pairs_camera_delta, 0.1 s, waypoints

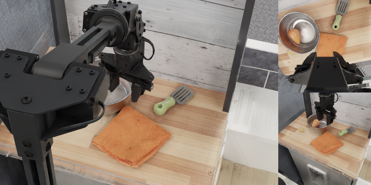R -24 -7 765, -1 65 76, 86 40 -33, 37. Camera 684, 0 -65 -76

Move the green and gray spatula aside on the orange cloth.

position x=+51 y=+2 z=+54 rotation rx=-0.3 ry=+8.0 rz=+8.6 grip=-1
